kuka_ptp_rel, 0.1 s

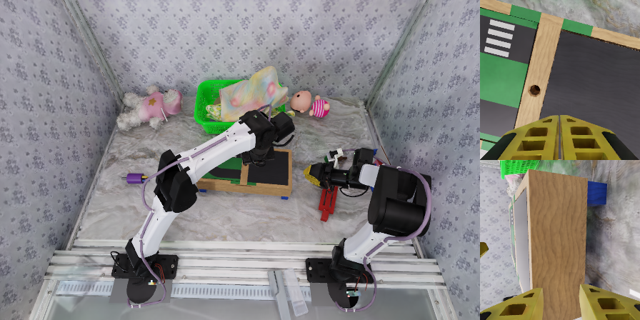R joints -15 94 41 -21 -68 9, 303 -224 84, 35 86 -38, -1 -40 -91, 23. L joints -55 128 129 -81 -18 -61, 321 -38 150, 33 6 -94, 18 -98 0, 0. Camera -171 -8 869, 56 2 -83, 3 -100 -1

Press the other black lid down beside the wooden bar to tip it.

R: PTP_REL {A1 0.01, A2 -0.08, A3 -0.10, A4 0.14, A5 -0.09, A6 0.06}
R: GRIP(22.1)
